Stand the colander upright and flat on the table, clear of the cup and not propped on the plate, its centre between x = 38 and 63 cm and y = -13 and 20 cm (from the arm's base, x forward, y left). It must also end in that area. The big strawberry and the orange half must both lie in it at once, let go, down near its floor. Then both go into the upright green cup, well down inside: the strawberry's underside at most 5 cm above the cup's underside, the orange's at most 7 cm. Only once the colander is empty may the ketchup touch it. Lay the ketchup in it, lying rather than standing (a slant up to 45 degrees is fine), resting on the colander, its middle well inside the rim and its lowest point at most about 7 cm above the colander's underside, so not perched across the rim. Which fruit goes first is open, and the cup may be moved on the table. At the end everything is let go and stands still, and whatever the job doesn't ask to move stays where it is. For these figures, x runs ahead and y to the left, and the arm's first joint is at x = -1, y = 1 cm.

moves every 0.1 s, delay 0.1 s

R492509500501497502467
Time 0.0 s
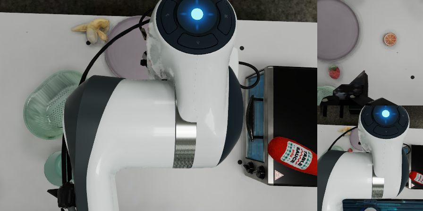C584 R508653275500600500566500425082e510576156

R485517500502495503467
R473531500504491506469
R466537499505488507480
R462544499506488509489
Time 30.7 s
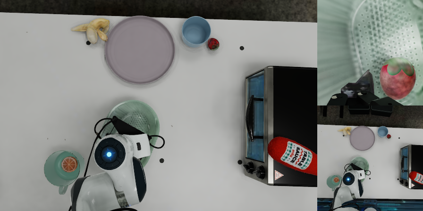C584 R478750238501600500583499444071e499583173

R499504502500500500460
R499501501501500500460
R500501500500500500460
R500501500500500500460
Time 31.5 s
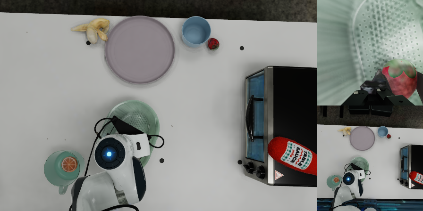C584 R477750238501600500583499444040e499582173

R501489500
R500478500
R500458499
R501449498
R495443495
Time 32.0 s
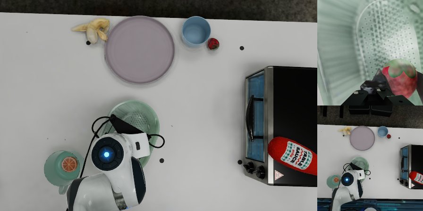C584 R477733238501600500583500444040e503578160

R488444493
R467459487
R453474483
R443494480
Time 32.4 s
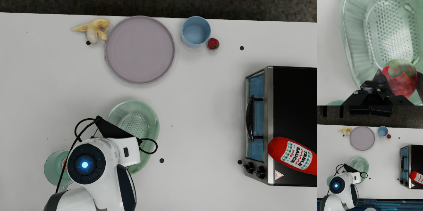C584 R465718234501600500583499445040e505575147

R444500482
R444503482
R442502482
R448501484
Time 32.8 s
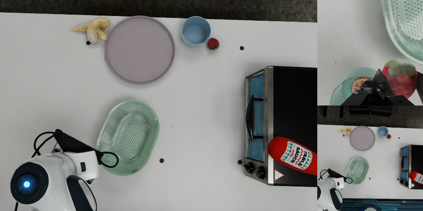C584 R439718224501600500583500445040e500576149

R455501486
R471502491
R480501494
R493500498
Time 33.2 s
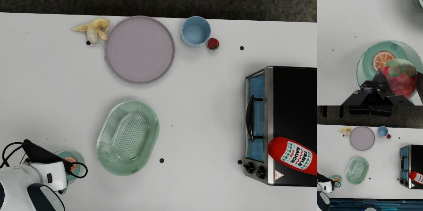C584 R427719220501600500583500444040e496577151

R497499499
hold
hold
R501513500
R502525499
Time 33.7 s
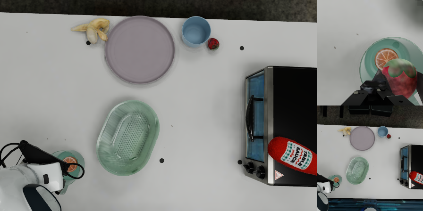C584 R427722220501600500583499444040e494578155

R501542500
R500547501
R500541501
R499533501
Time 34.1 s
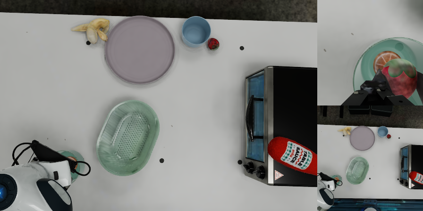C584 R428738220501600499583499444040e490581163

R499519501
R499514501
R499507502501500501514
R499503501501500501514
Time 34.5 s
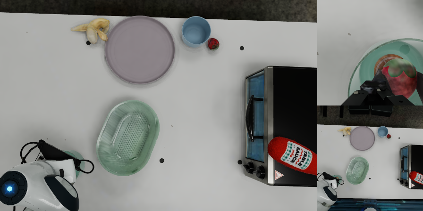C584 R428745220501600500583499444040e487584169

R499500500500500500514
R500500500500500500509
hold
hold
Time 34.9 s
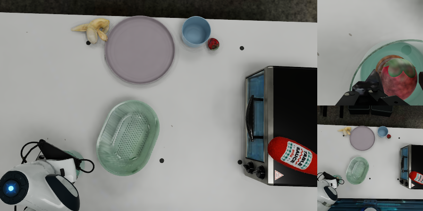C584 R428745220500600500583500444054e486584169

hold
R500489500
R500478500
R501460498
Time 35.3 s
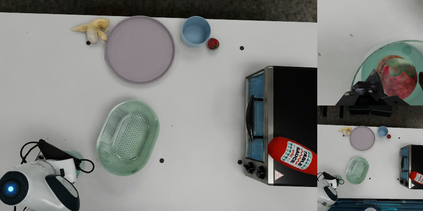C584 R427741221500600501583501444054e489582165

R501451497
R508444498499505501528
R516443498498511502529
R538456499498513503526
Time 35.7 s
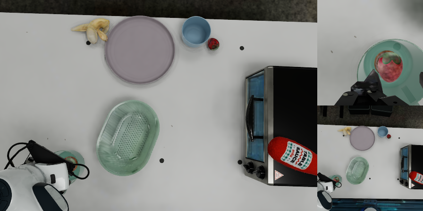C584 R430718221499600500578501437066e498577150

R554471500499511503517
R564482501499511503508
R562481500499511503500
R560479500499511503500
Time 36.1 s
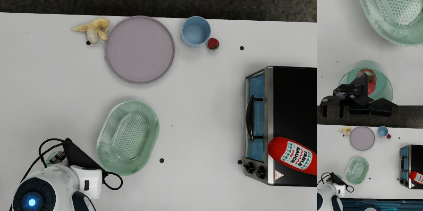C584 R454708222494600499565503424082e509575132

R561480500499512503500
R561480500499512503500
R561479501499511503500
R562480501499511503500
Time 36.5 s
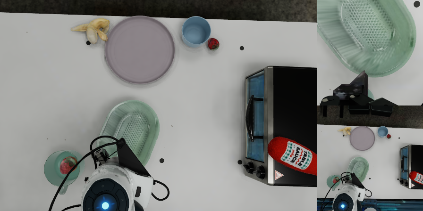C584 R480699223490599500550505413082e515577118

R562481501499511503500
R562481501499511503500
R561479501499511502500
R561479501499511502500
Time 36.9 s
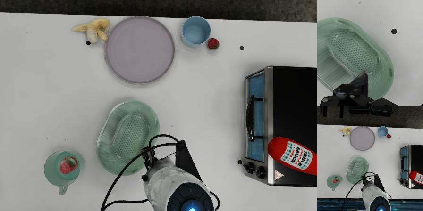C584 R509690225485599502531506405082e515580111

R561480501498512503500
R562482501498512503500
R563483502499511503500
R562485502499511503500
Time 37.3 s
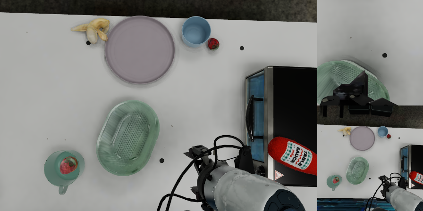C584 R532683227481598504514506401082e515579113

R562486501498511503500
R563488502498511503500
R563490504499511503500
R563492503499512503500
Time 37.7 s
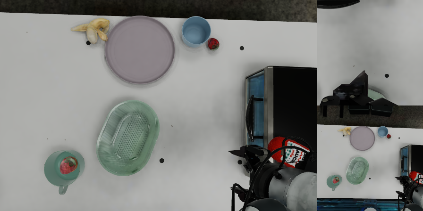C584 R562678228478597506493505400082e518576125

R563493503499512503500
R562495504499511504500
R563496504499511504500
R563498503499511504500
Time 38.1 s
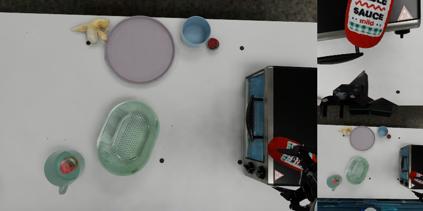C584 R586677229475597509477503403082e523576140

R563498505499511504500
R558499504499510504500
R553498504499509503500
R535497504500506502500
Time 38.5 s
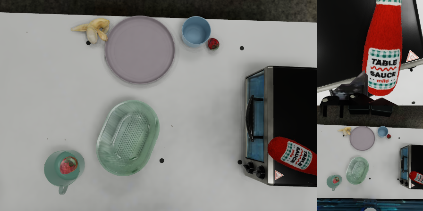C584 R611677231473596511461500408082e531579159

R524497502501504502500
R509498501
R503499500
R498499501
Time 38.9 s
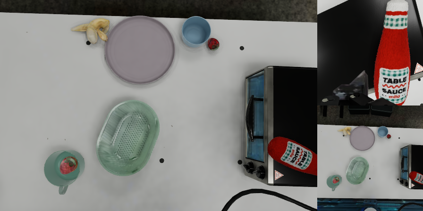C584 R617677232472595513458500409082e535582166

R498499501
hold
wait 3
R496512500500499500500
R491524499500498500500
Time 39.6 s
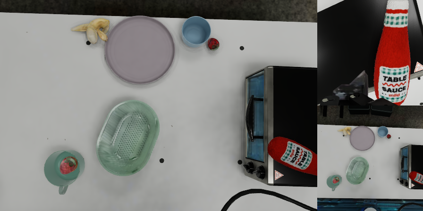C584 R616677232472595513459500409082e535582166

R488540501
R487545503500498499500
R488542505
R491538506
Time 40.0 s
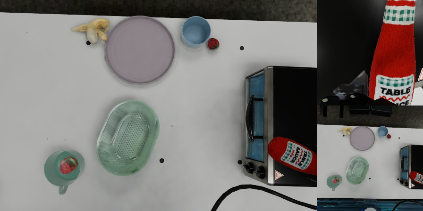C584 R609696233471595511461499408082e534582167

R494526505
R496518503
R499507502500500499460
R501503501500500500460
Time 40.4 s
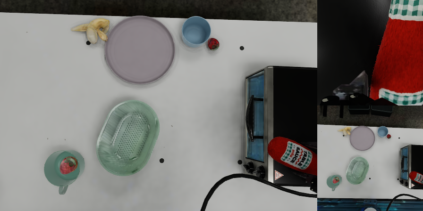C584 R608703234472595512461500408080e534583169

R501501500500500500460
R501501500500500500460
R501502500500500500460
R501502500500500500460
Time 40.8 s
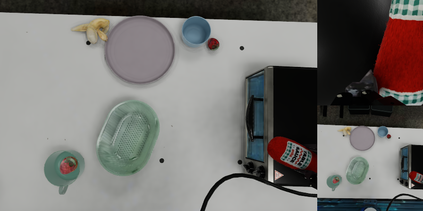C584 R608702234472595512461500408065e535583169

R501502500500500500460
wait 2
R501488500
R500476499
R492458499501490497490
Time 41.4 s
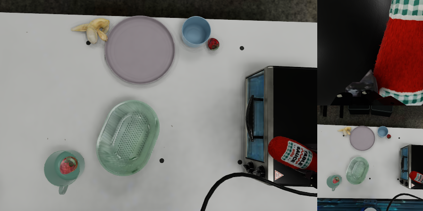C584 R608697234472595512464501407065e533581165

R483449500502481495490
R460467504502480494490
R442489504501481494490
R432505504502481494490
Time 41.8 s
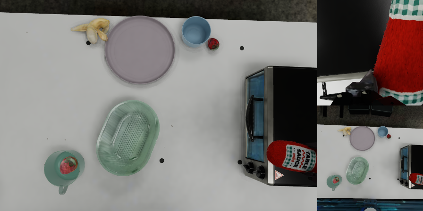C584 R590687236477597507494506400065e526577152

R436502505503481494490
R439501503503481494490
R438504505502480493490
R437508506502480493490
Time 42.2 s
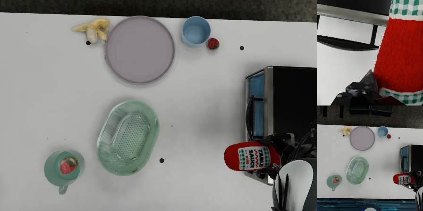C584 R567688238483598505521509403065e520575139

R439509506503481494490
R440512505503482494490
R440513505503481494490
R440515506503481494490
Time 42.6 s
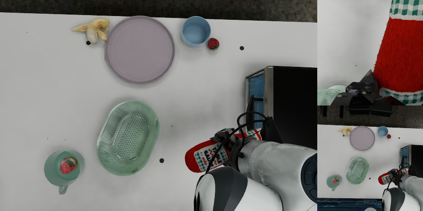C584 R537695240490599504553509415065e517575131

R441516507503482494490
R442518506503482494490
R442519507503481494490
R442519507503481494490
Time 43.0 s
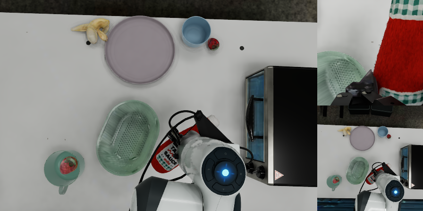C584 R515702242496600506573507432065e515575131

R442519508503481494490
R442520508503481494490
R443521508503481494490
R453533507502485495490
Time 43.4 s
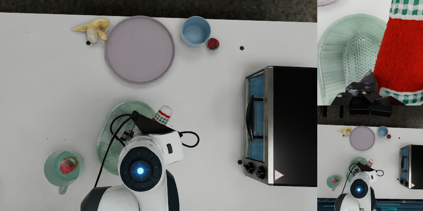C584 R490711244502600510590502457065e510575141

R463544507502488496490
R484554506502494498490
R494554504
R502541502
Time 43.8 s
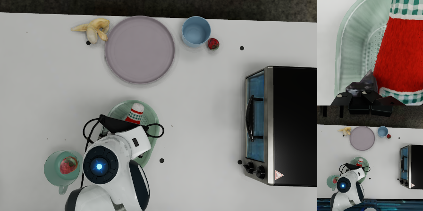C584 R481735245504599511594500467065e504577160

R501529503
R500516503
R500511502
R499505502500500499518
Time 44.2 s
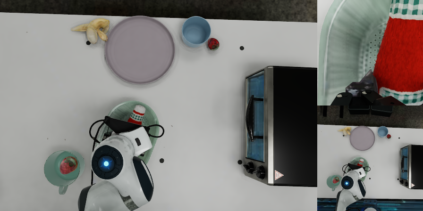C584 R481743245504599512594500467065e502580169

R500501502500500499518
R500499502500500500518
R500498501500500500513
R500498501
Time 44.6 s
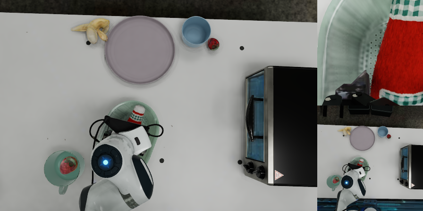C584 R481744245504599511594500467083e501581170

R499498500
hold
hold
hold
hold
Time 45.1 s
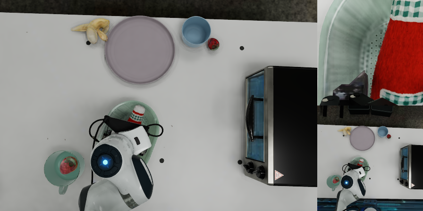C584 R481743245504599511594500467082e502580169

R500488499
R499476498
R498456494
R497447492
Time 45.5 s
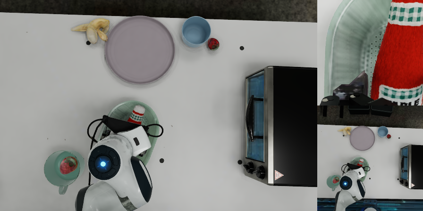C584 R480734245505599512594499467082e504578160

R498445491
R498450492
R497467494
R497478497
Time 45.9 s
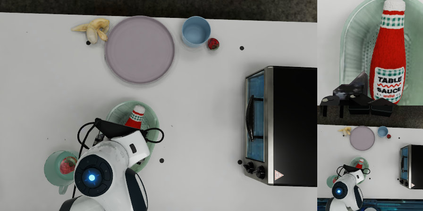C584 R480713242505599512594499466082e508574142

R498492499
R499498500
hold
hold
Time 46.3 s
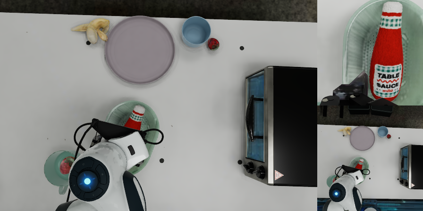C584 R479711242505599511594499467082e509574139

hold
hold
hold
hold
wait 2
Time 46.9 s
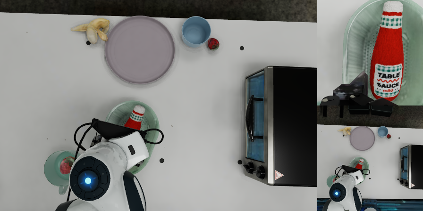C584 R479711242505599511594499467082e509574139

hold
hold
hold
hold
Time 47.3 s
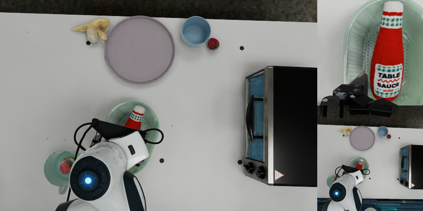C584 R479711242505599511594500467082e509574139

hold
hold
hold
hold
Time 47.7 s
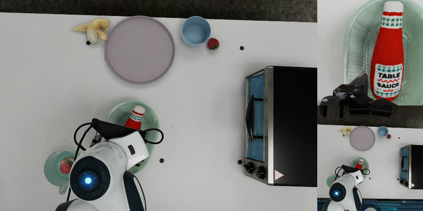C584 R479711242505599511594500467082e509574139

done
